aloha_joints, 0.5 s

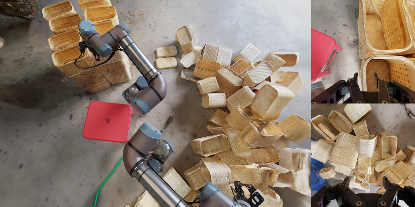R joints 45 -110 88 -89 -71 -41, 441 -463 703, 48 -2 -88, 0 100 -2, 87. L joints 215 -121 104 -83 -83 116, -306 482 587, -19 7 -98, -17 98 10, 44. Camera 44 -158 1531, 3 25 -97, 99 -11 0
[3.747, -2.112, 1.821, -1.454, -1.451, 2.017, 0.50, 0.785, -1.912, 1.527, -1.553, -1.243, -0.723, 0.99]

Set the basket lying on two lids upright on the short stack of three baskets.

[3.734, -2.064, 1.572, -1.250, -1.448, 2.004, 0.49, 0.785, -1.912, 1.527, -1.553, -1.243, -0.723, 0.99]
